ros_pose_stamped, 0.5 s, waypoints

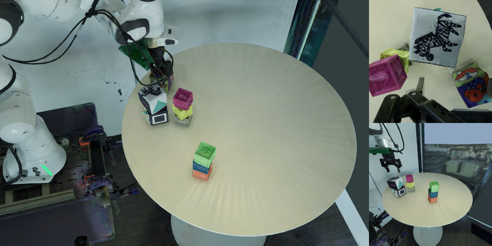R 458 157 191, 3 0 -100, -51 86 -2, 88. Camera 324 -791 1216, 14 56 -81, 97 -24 0
pose: {position: {x: 0.4579, y: 0.1566, z: 0.1911}, orientation: {x: -0.267, y: 0.964, z: -0.004, w: 0.015}}
gripper: {position: 0.0877}

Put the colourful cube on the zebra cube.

pose: {position: {x: 0.4860, y: 0.2554, z: 0.1507}, orientation: {x: -0.440, y: 0.898, z: 0.001, w: -0.002}}
gripper: {position: 0.0879}
